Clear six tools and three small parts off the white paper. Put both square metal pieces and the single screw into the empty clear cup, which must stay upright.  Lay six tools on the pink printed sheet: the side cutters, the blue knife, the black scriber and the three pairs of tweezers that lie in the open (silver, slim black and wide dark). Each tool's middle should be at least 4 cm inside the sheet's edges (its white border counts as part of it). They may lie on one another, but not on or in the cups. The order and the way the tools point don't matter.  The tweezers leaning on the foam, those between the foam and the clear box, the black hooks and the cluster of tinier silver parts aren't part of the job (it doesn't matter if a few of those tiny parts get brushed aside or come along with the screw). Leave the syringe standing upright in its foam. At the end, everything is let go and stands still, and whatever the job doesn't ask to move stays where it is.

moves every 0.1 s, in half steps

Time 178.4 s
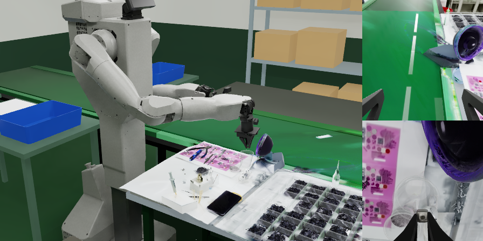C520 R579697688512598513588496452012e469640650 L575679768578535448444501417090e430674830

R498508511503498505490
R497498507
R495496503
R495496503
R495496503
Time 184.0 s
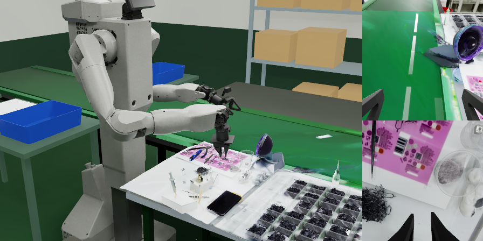C520 R549701673510598518596496471019e441649628 L575679768578535448444501417090e430674830

R431512455501484497500
R432510456503484498500
R434508455502486496500
R433508453502486496500
R433508453501484497500
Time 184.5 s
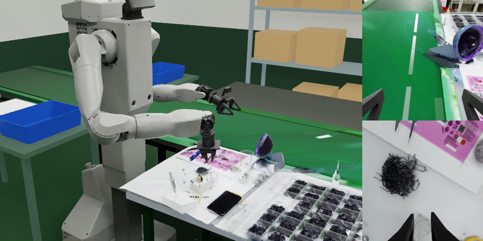C520 R530704663508597522599494488019e423648618 L575679768578535448444501417090e430674830

R433508453501484497500
R436508454502486496500
R432508456503486498500
R433510453502486496500
R438514457501488497500
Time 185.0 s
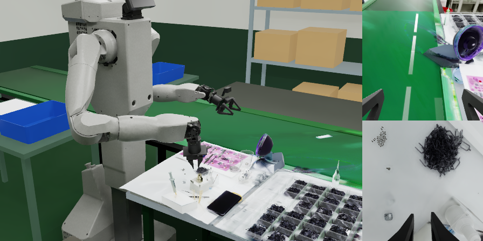C520 R515707654507597525600492502019e407645611 L575679768578535448444501417090e430674830

R446516462501490497500
R456516469502492499500
R463512477e461498495
R476508485502498499500e471502500
R484512491
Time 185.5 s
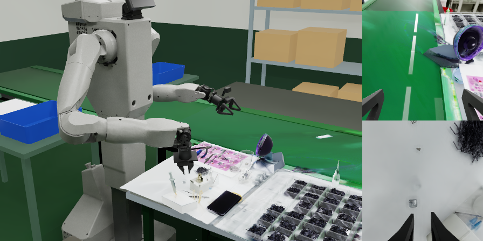C520 R505710648506596527599492507019e397644608 L575679768578535448444501417090e430674830

R491516494
R496516493
R497514495
R494516494
R494516494
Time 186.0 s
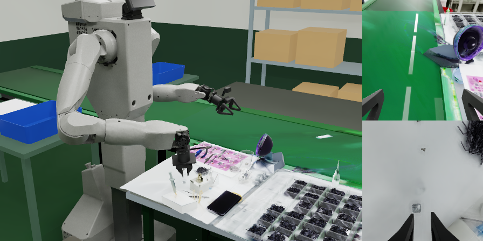C520 R504713648507596527599491508019e396645609 L575679768578535448444501417090e430674830

R494514494
R496510493
R498504494
R501500494
R501500494
R499500496
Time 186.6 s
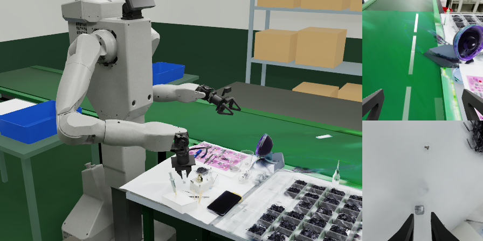C520 R503715648507596527599491508019e396645609 L575679768578535448444501417090e430674830

hold
hold
hold
hold
hold
R501506502500496500513
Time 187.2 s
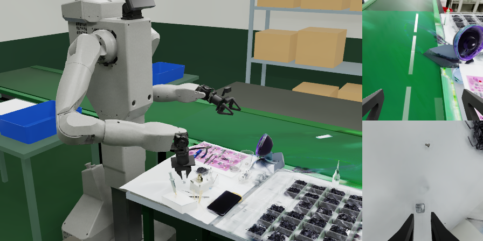C520 R503715647507596527599491508022e395645609 L575679768578535448444501417090e430674830

R499512503500494500513
R498516504500494500508
R498514504500494500500
R501512504
R502514506
